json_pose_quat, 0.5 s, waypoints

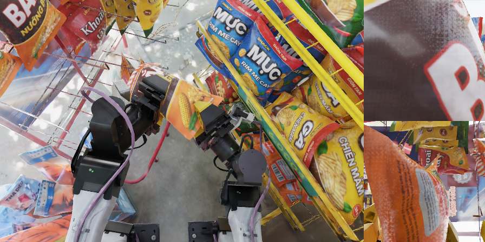R 297 -65 845, 80 60 9, 3 11 -99, 82. L 330 12 875, 75 -57 -34, 30 -17 94, 88. Camera 68 -12 1427, 34 -3 -94, -4 -100 2
{"right": {"position": [0.297, -0.065, 0.845], "rotation": [0.671, -0.593, 0.321, -0.308], "gripper": 0.082}, "left": {"position": [0.330, 0.012, 0.875], "rotation": [0.522, 0.725, 0.379, 0.242], "gripper": 0.088}}

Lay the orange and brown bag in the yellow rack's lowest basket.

{"right": {"position": [0.305, -0.060, 0.862], "rotation": [0.675, -0.587, 0.304, -0.329], "gripper": 0.072}, "left": {"gripper": 0.085}}
